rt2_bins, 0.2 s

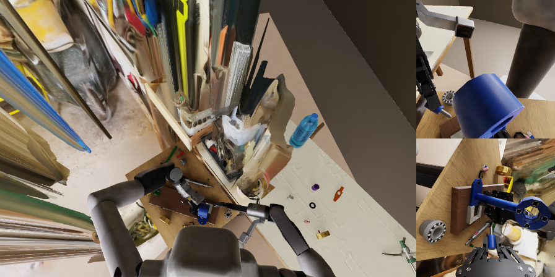R 301 -45 51, 22 87 -43, -3 45 89, 13. L 261 34 -1, -54 -56 -63, -72 69 1, 19. Camera 37 12 1202, 47 2 -88, 5 -100 1

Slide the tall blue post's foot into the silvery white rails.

0 128 128 128 128 128 128 255 130 127 128 128 128 128 255
